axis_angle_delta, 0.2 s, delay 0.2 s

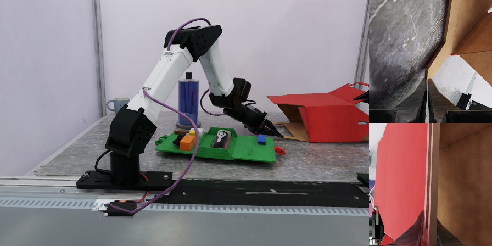R 408 -402 132, 83 48 -27, -1 -48 -88, 2. L 352 -125 16, 14 -87 -48, 3 -48 88, 0. Camera -551 157 300, 96 4 -26, 4 -100 0

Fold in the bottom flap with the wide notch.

right position: -0.3 0.7 -0.1; rotation: 0.38 0.45 0.81 1.8; gripper: 0.0
left position: -0.5 1.0 0.7; rotation: -0.43 -0.81 -0.40 2.3; gripper: 2.6
